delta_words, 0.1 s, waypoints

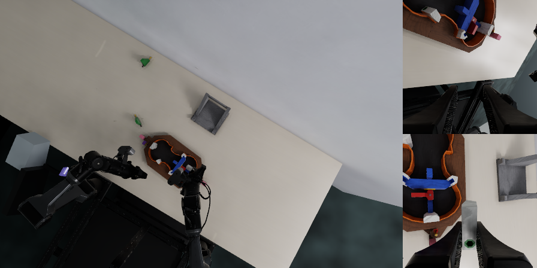R -41 1121 -69, 1 88 48, 57 -40 72, 15. L -264 1101 -84, 59 75 -29, 78 -63 -3, 33. Camera 1314, -1 100 8, 100 1 0

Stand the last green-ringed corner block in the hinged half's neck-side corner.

R up 2 away 2 cw 1 close 15 L right 25 up 1 away 24 tipnear 15 ccw 14 tipleft 2 close 1
